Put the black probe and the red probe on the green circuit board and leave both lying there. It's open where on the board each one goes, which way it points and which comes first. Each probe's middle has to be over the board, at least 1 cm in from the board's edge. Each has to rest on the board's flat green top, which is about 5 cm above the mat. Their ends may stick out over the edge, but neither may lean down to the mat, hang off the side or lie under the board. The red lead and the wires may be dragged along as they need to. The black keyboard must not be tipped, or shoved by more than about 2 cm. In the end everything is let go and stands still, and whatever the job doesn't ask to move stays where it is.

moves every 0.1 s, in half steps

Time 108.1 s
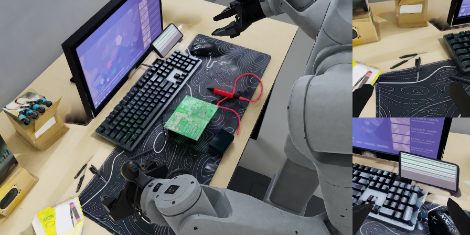C551 R530669480419557516520500598082e636658416 L466673345441562553566499575083e580658304

R501502496 L501502504498506499500
R502504493 L502504510498512499500
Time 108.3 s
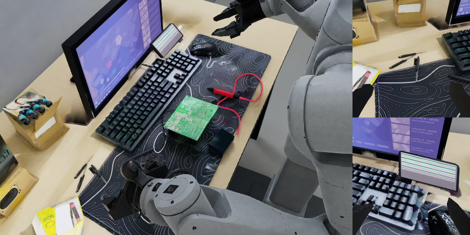C551 R530669480419557516520501598082e636658416 L467673346443562554568499573083e579657302

R505508486499502496500 L502510518495524497494
R508512482499504494500 L502514524492534494494
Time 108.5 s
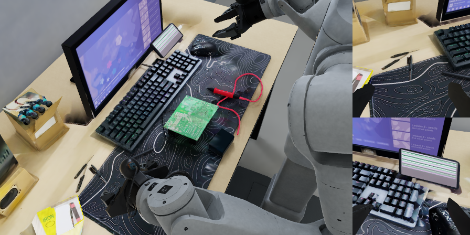C551 R531670479420558517521500598082e637657414 L467674348450564558575499566079e575656298

R508514473499502496494 L500516527486542495491
R511518468499504494494 L501516531485546498494
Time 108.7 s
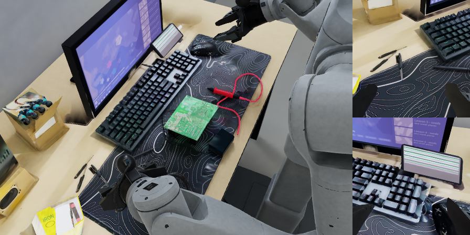C551 R532672477422560518523500597079e638657412 L468676351461567562585501553074e568654292

R514522464498504492492 L502518533485548498491
R514524457498504492495 L502518533485548498494
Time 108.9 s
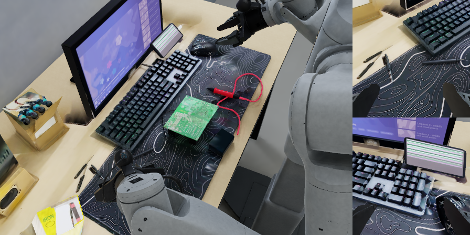C551 R533674473424562519524500597074e639655408 L468678355472571565593502537069e559652287

R515528453498506490492 L499518531485548499491
R516528449496506491494 L500516533484550502494
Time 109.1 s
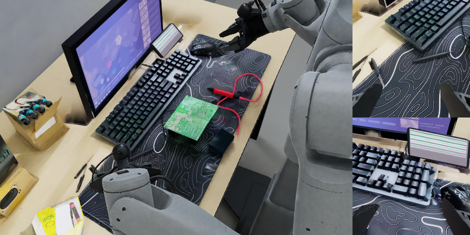C551 R535677469426565521527500596070e640654403 L469680358484574565598503520063e550648283

R513536452496506491491e500484442 L499516531484548504491e406450470
R510544458495506489493e492486444 L499514531485548506494e405446476
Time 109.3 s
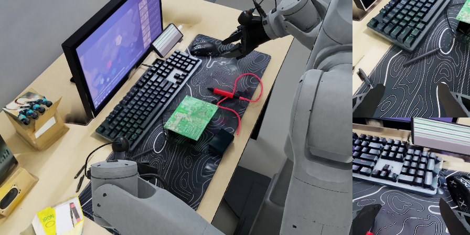C551 R537681464430568522529499596064e640652397 L470682362495577563600505502058e541644281

R505544455494506491491 L498518527485548506491
R505542455496508491494 L499516529487548505494
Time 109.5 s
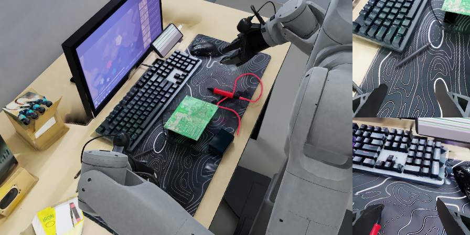C551 R537686461433570523532500595059e640650392 L471684365505580559598506484053e533640281

R507540453496508491491 L496514532488546509491e417462516
R506536449494506491494 L494512534488546511494e421462522
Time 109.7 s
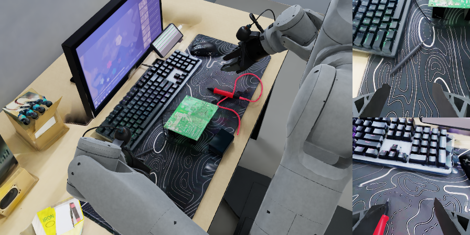C551 R538689456436573524535500594054e640648388 L471686369512583555594508467048e525637283

R506530451496504491493 L495512528488548511491
R505526453496504493495 L496510532491548513494
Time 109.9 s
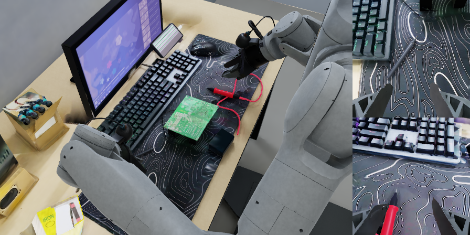C551 R539692452439575525537499593050e640646384 L471688371518586548586510450042e519635287

R506522459495504495494 L495510538493548512491
R507518463497504495500 L499512539493548512494e446484546
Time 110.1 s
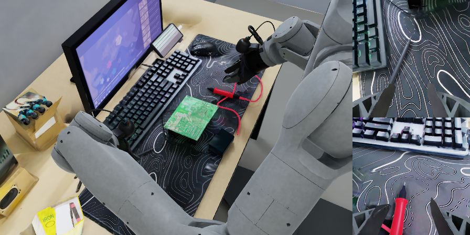C551 R539694448440576525538500592047e640644381 L472690374523588542575512435037e514635292

R507514469499502494500 L499512539495544512492e450476539
R505512470497502497500 L496510532495542514494
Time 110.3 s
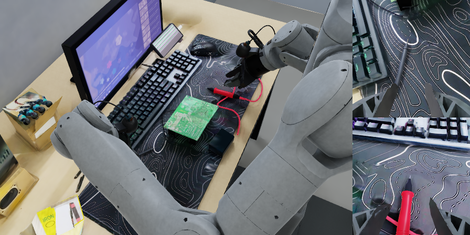C551 R540696445442578525539500592046e640642379 L472691377525590536563513424032e509633296

R505510478 L496508526499534511494
R506508482498502499500 L500508525500528508500
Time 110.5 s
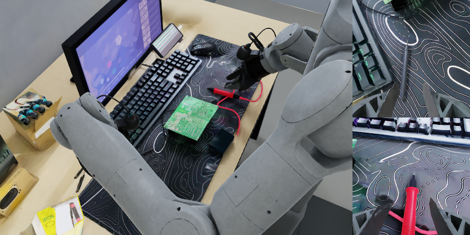C551 R541696443442578525540500592046e640640377 L471692380526591533553515417029e507633299

R505506486 L500506516499520504500e476476512
R503504489 L501502514499512502500e476468504
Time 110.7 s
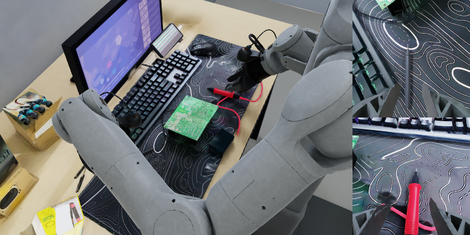C551 R541697442443578525540500592046e641639376 L472693382527591531547516413028e505632301

R502502493e506500507 L494500500497504505500
Re506504509 L496498499
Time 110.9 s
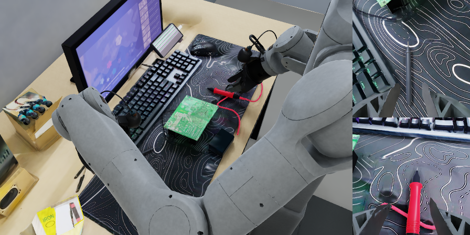C551 R541697442443578525540500592046e641639377 L472693382526592530546516413028e504630301

hold
hold
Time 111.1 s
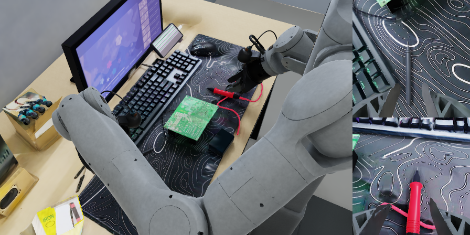C551 R541697442443578525540500592046e642639377 L472693382526592530546516413028e504630301

hold
R499510502 L503512503
R499520504500500498500 L506524507
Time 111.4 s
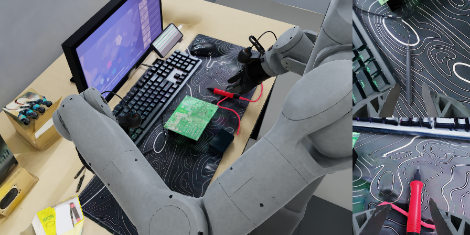C551 R541698442443579524540501592046e641640377 L472694382525592530546516413028e504630301

R494534510 L514546513
R491542513500502500500 L519562518e497502511
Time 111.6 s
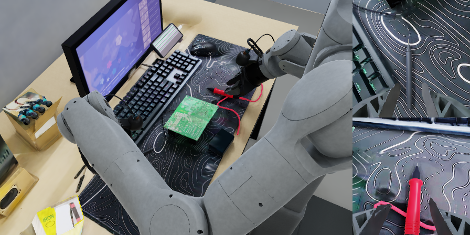C551 R541702443444579524540500592046e640641378 L473699384525592531546516413028e504631302

R488538511 L523558517e492498510
R488530509e494520518 L515544511
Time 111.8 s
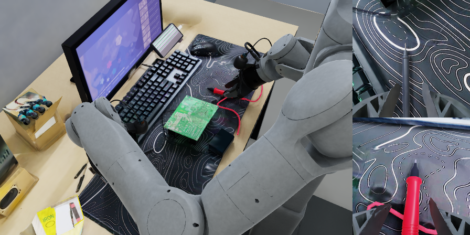C551 R540706444444579525541501591046e639643379 L475705385526592530546516413028e504631303

R485520508e498518523 L506532509
R489516507 L511528510
